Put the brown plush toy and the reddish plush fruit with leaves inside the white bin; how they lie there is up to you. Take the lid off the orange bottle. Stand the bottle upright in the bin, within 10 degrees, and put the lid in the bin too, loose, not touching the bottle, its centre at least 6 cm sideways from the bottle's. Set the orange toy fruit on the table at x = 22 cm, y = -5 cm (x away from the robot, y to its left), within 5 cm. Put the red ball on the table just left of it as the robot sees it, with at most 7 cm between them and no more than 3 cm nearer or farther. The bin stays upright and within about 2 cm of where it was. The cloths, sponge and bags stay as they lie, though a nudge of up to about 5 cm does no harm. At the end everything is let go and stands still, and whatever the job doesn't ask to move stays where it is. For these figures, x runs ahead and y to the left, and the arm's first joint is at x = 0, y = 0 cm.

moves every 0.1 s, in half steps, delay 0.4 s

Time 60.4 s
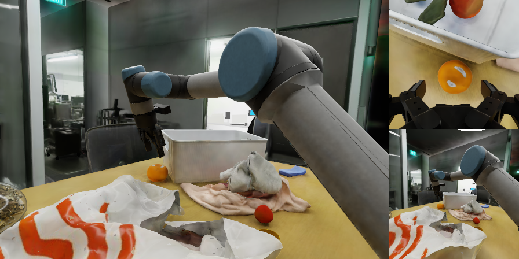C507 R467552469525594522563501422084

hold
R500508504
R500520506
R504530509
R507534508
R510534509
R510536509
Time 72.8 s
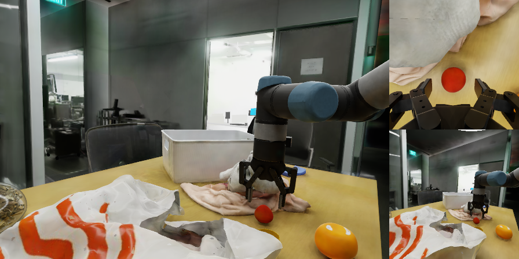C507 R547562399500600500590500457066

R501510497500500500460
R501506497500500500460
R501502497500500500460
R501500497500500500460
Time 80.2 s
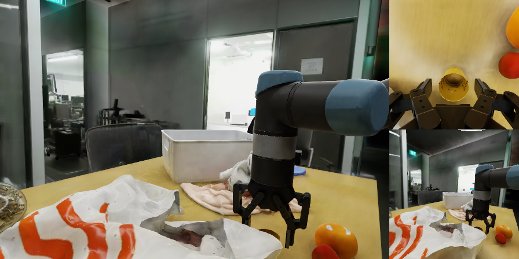C507 R537563361500600500590500457066

R502502499500500500460
R502500499500500500460
R503486501500500500460
R502472499
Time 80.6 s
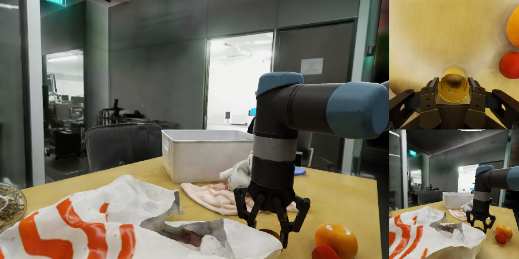C507 R537564361500600500590500456044

R502440510502500499490
R503418523504500500490
R504398548507500501490
R504396563507500501490
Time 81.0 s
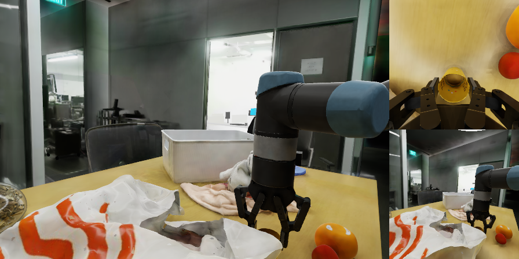C507 R538563361500600500590500456044

R506406573507500501490
R507416571507500501490
R507452545507502501490
R505478522
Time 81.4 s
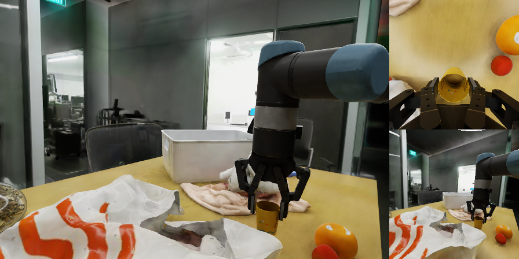C507 R538548366499600502590501457044

hold
hold
hold
hold
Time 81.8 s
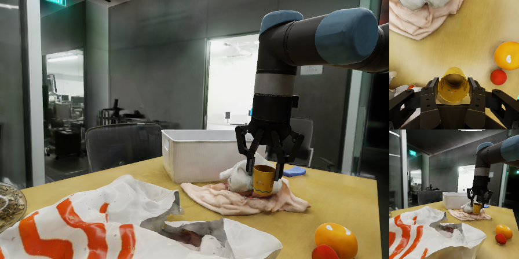C507 R538536376498600506590504456044

hold
hold
hold
hold
R499494507
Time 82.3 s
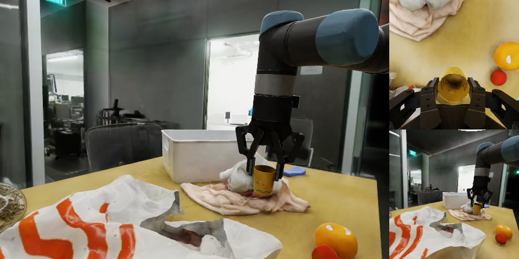C507 R538536377498600506590504456044

R492482529
R484466561
R477454596
R472444628
R469440657
R470442681501498502490
R475450698
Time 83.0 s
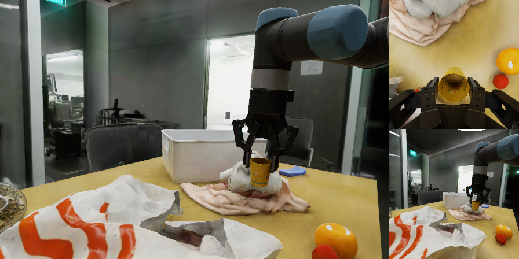C507 R537532383498600507590505456044

R483460712
R492472719501500502490
R501488720
R511502712
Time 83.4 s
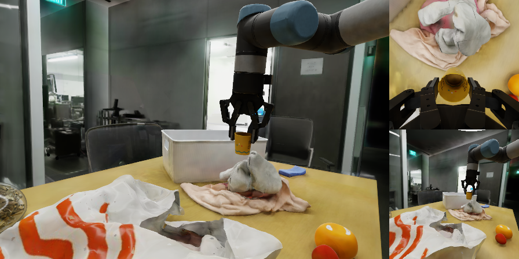C507 R532522408499600507590505456044

R518514698501500502490
R526524680
R529530655
R526530628
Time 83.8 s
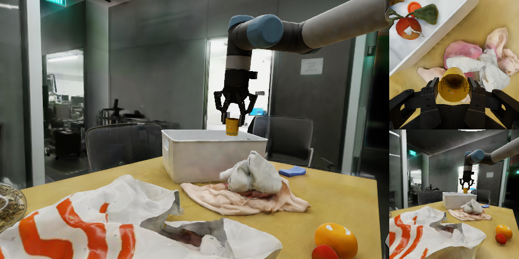C507 R531516451498600509590506457044

R521528593
R512520556
R503512523
R498506505
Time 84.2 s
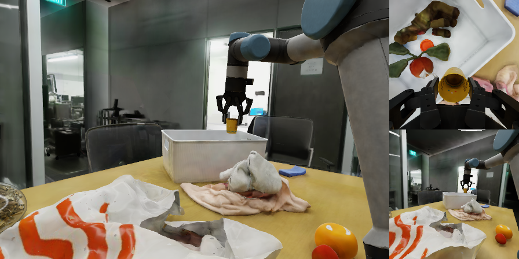C507 R536519483498599510590506457044

R496506500
R496506500
R496504500
hold
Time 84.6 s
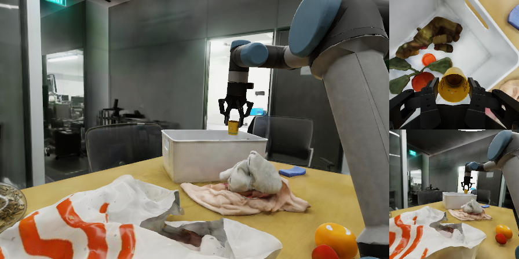C507 R539521493498599510590506457044

hold
hold
hold
R514572518495500498490
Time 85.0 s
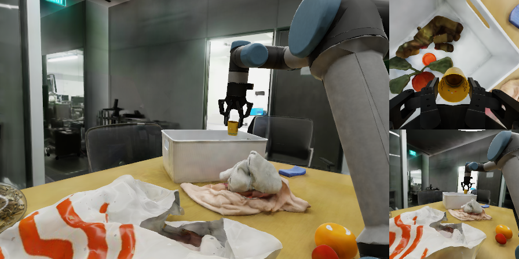C507 R539522493497600509590507457044

R545708542485500495490
R544694538485500495490
R547680524485500495490
R523572508494500496490
R519558505
R505500502
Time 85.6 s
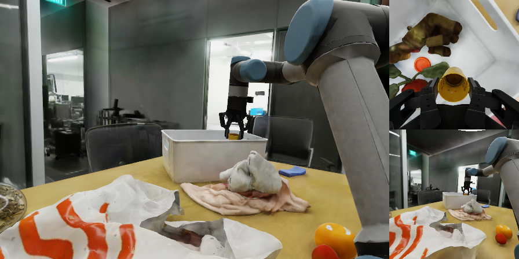C507 R542541497498600504590503456044

R504498500
R504498500
R504498500
hold
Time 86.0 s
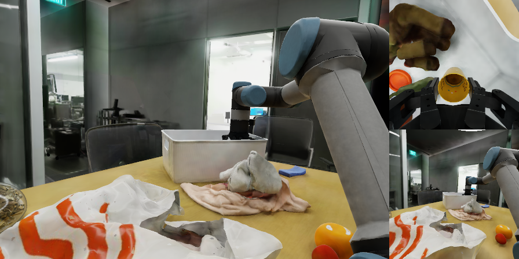C507 R546557499500600500590500456044

hold
hold
R501510502
R501522502
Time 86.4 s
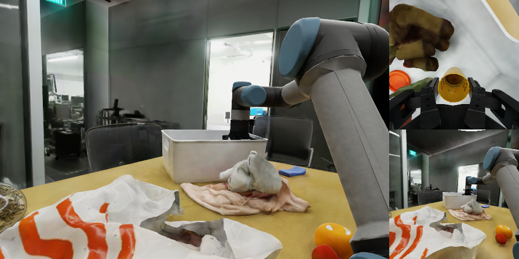C507 R547557499500600500590500456044

R503532501
R502528499
R502522499
R500512500498498501519
R500508500498498501519
R500506500498500501519
R499506498500500500512
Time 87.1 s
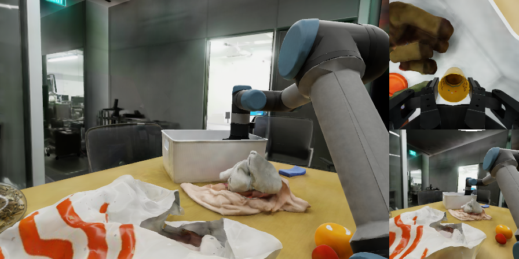C507 R547561499500600500590500456044

R499492498
R499474498
R498436501
R498408501
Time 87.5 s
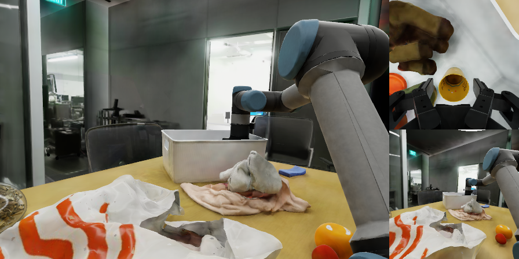C507 R547562499500600500590500457062

R499380498
R500370496
R501362493501500502522
R501362491501500502522
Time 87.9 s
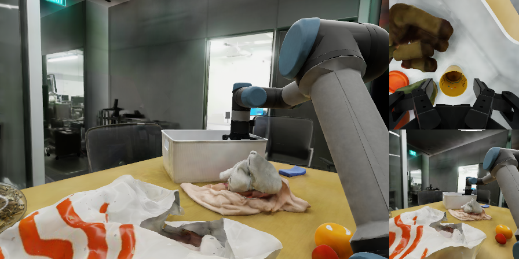C507 R547556499500600500590499457062

R502372488501500502520
R502382488500500500509
R501428493
R498464496
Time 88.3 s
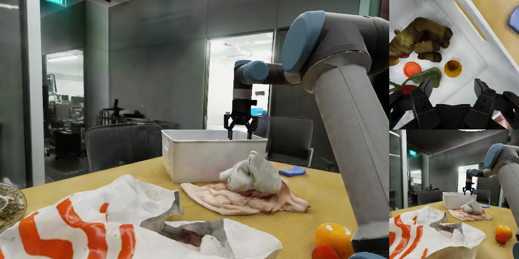C507 R547534498500600499590500457071

hold
hold
hold
hold
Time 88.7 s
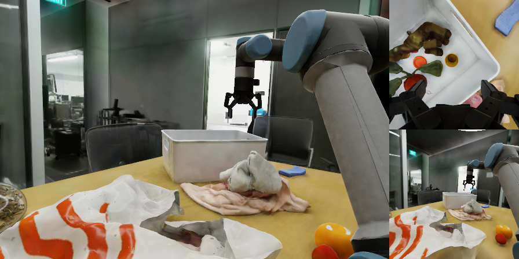C507 R548517497500600499590500457085

hold
hold
hold
hold
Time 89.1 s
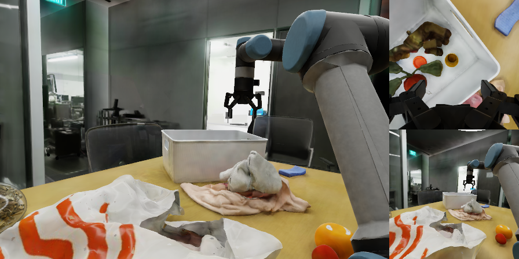C507 R548517497500600499590500457085

hold
hold
hold
hold
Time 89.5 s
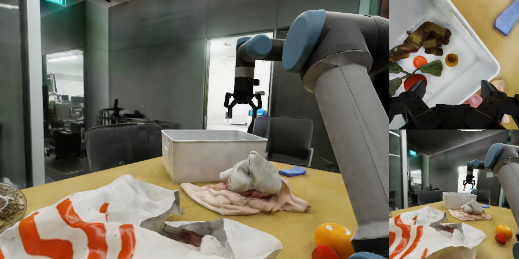C507 R548517497500600499590500457085

hold
hold
hold
hold
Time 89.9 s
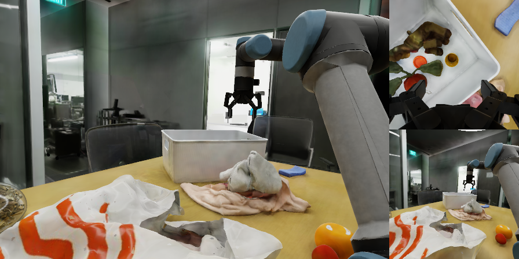C507 R548516497500600499590500457085

done
